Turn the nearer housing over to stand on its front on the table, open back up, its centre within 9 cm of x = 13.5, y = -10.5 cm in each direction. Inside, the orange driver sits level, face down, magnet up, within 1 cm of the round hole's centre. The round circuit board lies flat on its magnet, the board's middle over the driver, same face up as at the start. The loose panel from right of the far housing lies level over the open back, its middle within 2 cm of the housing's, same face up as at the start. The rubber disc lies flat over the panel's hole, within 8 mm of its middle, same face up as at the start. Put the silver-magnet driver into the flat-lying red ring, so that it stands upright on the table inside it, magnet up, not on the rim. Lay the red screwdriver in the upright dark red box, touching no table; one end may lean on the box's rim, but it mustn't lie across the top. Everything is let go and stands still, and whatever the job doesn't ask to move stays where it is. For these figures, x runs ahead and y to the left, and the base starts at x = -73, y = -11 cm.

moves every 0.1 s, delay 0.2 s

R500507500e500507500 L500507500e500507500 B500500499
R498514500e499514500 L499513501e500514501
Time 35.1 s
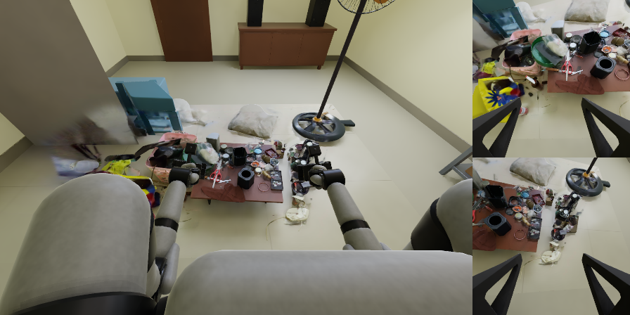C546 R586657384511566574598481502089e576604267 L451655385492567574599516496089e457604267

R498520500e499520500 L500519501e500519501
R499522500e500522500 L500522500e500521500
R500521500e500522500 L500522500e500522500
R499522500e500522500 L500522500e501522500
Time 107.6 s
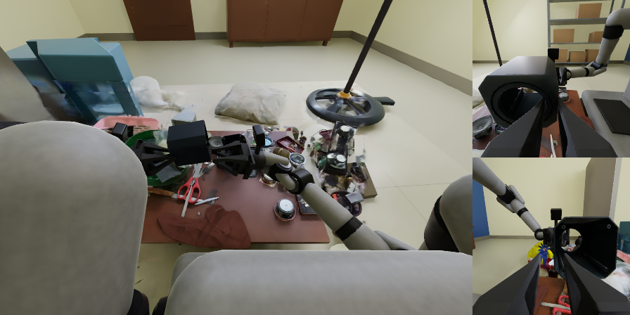C545 R485590337406470484483499599033e584603270 L462589337599493512513500401019e413539263

R490497500
R492497501
R494497502
R493498501
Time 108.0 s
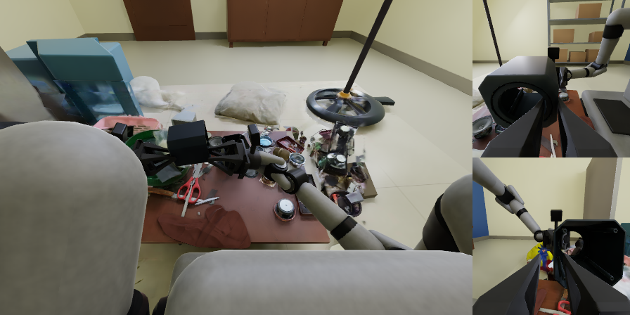C545 R482589337406469484483499599033e582603271 L462589337599493512513500401019e413539263

R495499501
R496500501
R496500502
R497500502500501499466
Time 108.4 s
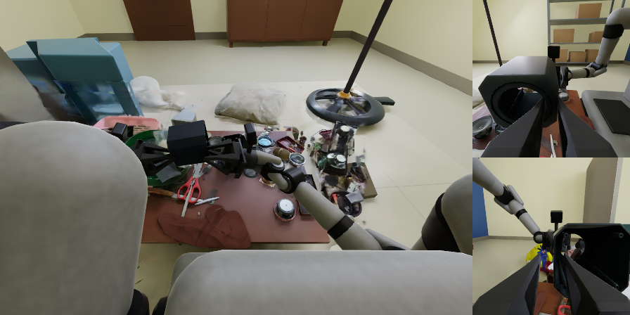C545 R480588337406469484483498599033e581604272 L462589337599493512513500401019e413539263

R499501502500501499467
R500501502499501499482
hold
hold
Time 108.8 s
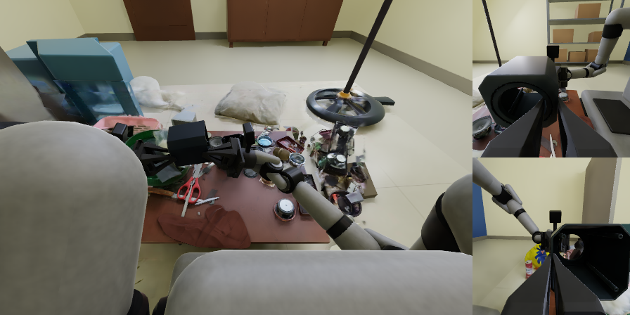C545 R479587337406469485484498599003e580604272 L462589337599493512512501401019e413539263

R500502501
hold
hold
hold
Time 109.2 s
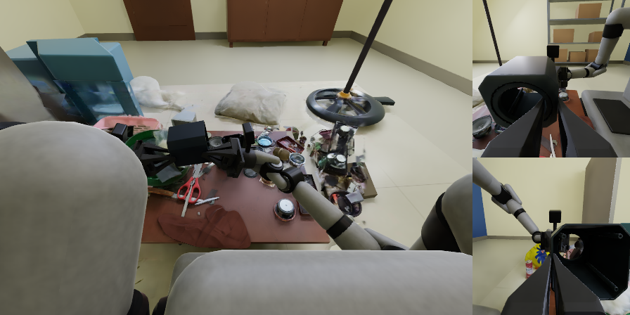C545 R479588337406470485484499599003e580604272 L462589337599493512512500401019e413539263

hold
L500500500500500499519
L500500500500500499519
L500501500500500500516
hold
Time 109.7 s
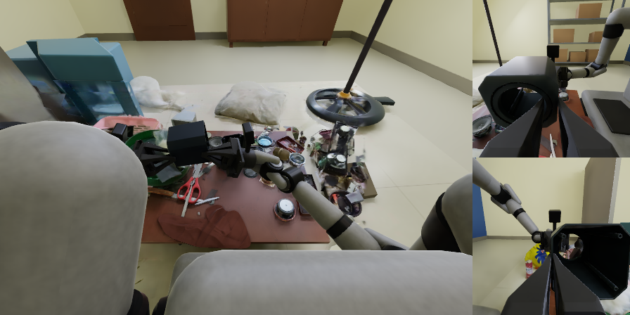C545 R479588337406470485485500599003e580604272 L462589337599493513513500401027e413539263

hold
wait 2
L485502498
L471503496
L460506497
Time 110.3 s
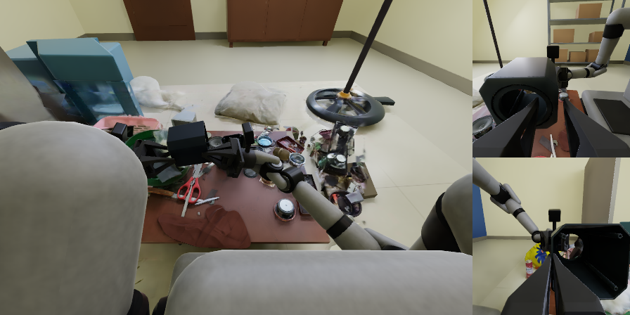C545 R478588337406470485485500599003e580604272 L461589337599492512512500401036e413539263

L474506498
R504507499501501492498 L490505500
R508513498502501484498 L498502500
R511517498503502480498 L499501500
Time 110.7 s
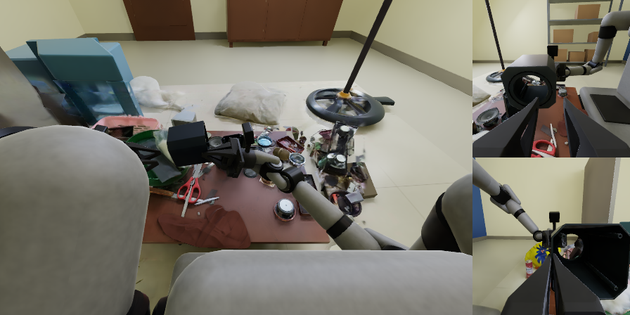C545 R479588337405471485485500599003e582603272 L451590336599493512512500401036e412540263

R511518499502502480498 L498501501
R511518498502502479498 L498502501
R511518499502502479498
R512516499503503480498 L499502500
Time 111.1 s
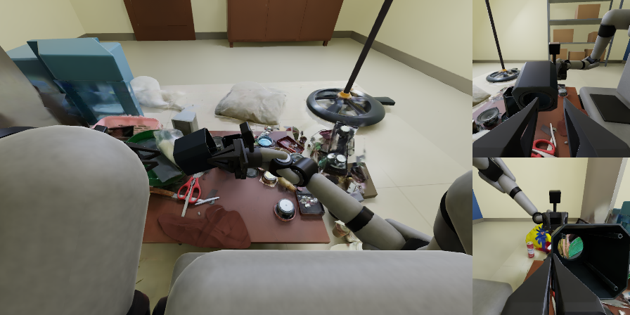C545 R482594336401497487487501599003e591597274 L451590336599493512512500401036e412540263

R512517498502503480498 Le497505496
R512517498502502480498 Le497505496
R512517500503502480498 L502505496
R512516500503503480498 L501504498
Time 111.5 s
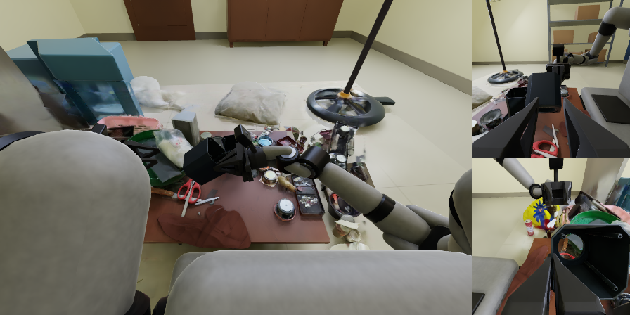C545 R487601335404526490490502599003e598588277 L450589337599492512512502401036e412541262

R512515500503503480498
R512515500503502480498
R512514501503502480498
R513514502503503481498
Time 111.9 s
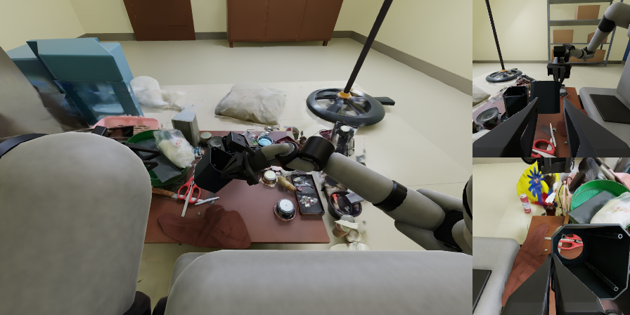C545 R491608333415552493493502600003e602580281 L451590336599492512512500401036e412541262

R512513502503503481498e497477518
R512513502503502480498e494476520
R510511503504502481498
R510513505504503481498
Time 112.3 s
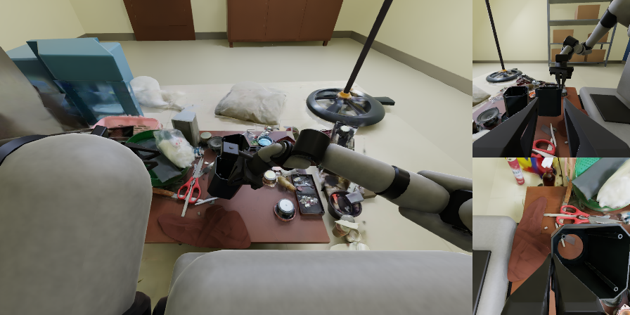C545 R497615331433574496496502600003e601572287 L451590336599493512512500401036e411541262

R510516502503502481498
R505508504503501489498
R501506506503501495498
R502511505502502496498 Le497504496
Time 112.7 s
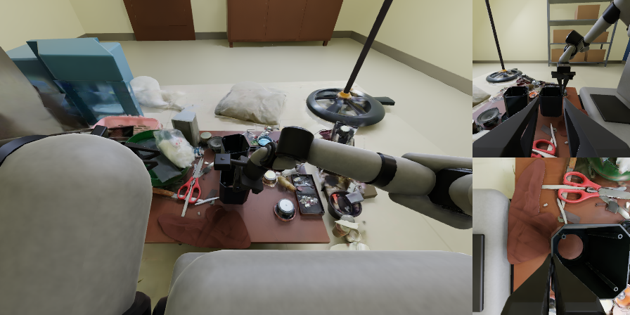C545 R501621330454589499498500600003e596566294 L451590336599493512512500401036e411541262

R503513503501502496498 Le497504496
R502510502501501497498 L500505497
R502509503501501497498 L499504498
R501509503501501497498 L499499502
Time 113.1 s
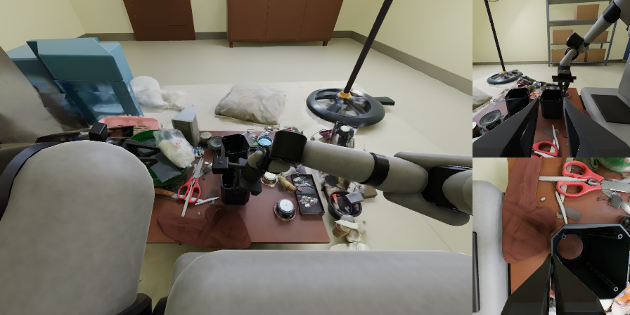C545 R501624331459591501499499600003e594566295 L451589336599492512512501401036e411542261

R501507504502501497498
R501506504
R501506504
R501505504
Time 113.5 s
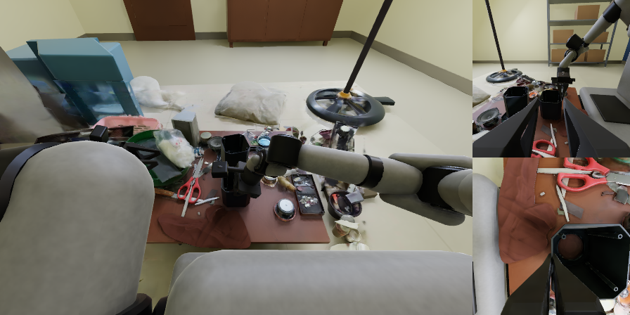C545 R502628331462592501499498600003e593567295 L451590336599492512512500401036e411542261

R500503502
R499501502500500500520
R499501502501500500520
R499501502501501500515
